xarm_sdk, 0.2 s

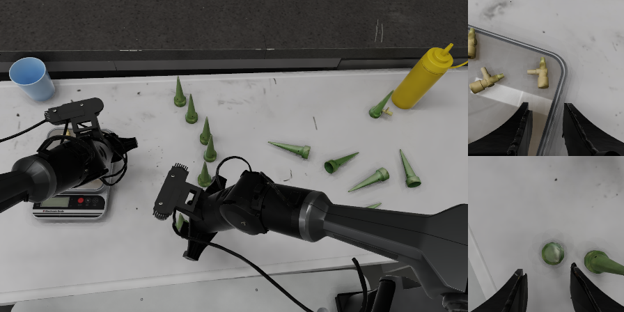R 178 18 97, 16 39 -91, 92 -38 0, 35. L 351 190 61, 51 8 -85, 22 -97 4, 25. Camera 2 5 718, 44 -11 -89, -8 -99 9
right.set_servo_cartesian([178.0, 17.5, 97.3, -179.7, -24.9, 67.5])
right.set_gripper_position(300)
left.set_servo_cartesian([350.6, 189.7, 61.0, 177.4, -31.3, 14.2])
left.set_gripper_position(216)

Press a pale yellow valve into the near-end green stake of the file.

right.set_servo_cartesian([178.7, 21.5, 117.6, -179.7, -26.5, 68.1])
right.set_gripper_position(288)
left.set_servo_cartesian([357.4, 196.0, 82.4, 179.7, -33.9, 14.0])
left.set_gripper_position(213)
